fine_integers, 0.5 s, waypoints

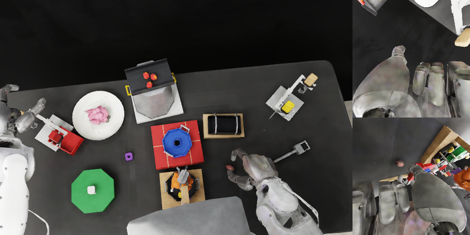R 337 -181 44, 24 41 -88, -87 50 0, 30, tips -42 -75 198, -39 -112 197, -19 -77 100, 0 -79 94, 19 -84 81. L 580 370 233, 64 -46 -62, 57 82 -2, 74, tips -54 58 200, -53 144 200, -17 76 101, 2 78 95, 21 81 85. Camera 181 25 1073, 32 -5 -95, -16 -99 0
33694,-18071,4395,-13429,23276,3386,3023,-4227,-7527,19824,-3944,-11236,19701,-1923,-7654,9961,-44,-7869,9382,1911,-8403,8133,58044,36952,23349,6644,21610,-3531,7420,-5399,5780,20004,-5311,14401,20003,-1664,7623,10137,175,7797,9452,2142,8106,8496

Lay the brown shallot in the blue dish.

33593,-18143,1626,-13046,22864,3735,3212,-4229,-7528,19825,-3941,-11229,19699,-1923,-7654,9961,-44,-7869,9382,1911,-8403,8133,58054,36925,23363,6638,21620,-3528,7673,-5374,5851,20007,-5295,14367,20007,-1664,7623,10137,178,7792,9457,2142,8106,8496
